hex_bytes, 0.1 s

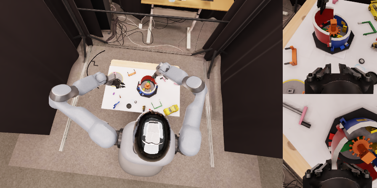R 127 1288 609, -27 94 20, -59 1 -81, 13. L -141 1230 488, 56 82 12, 21 0 -98, 21. Camera 1400, 1 95 31, 100 -1 0

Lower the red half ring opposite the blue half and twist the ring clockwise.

817810813800800800FFF800800800800800800C9B
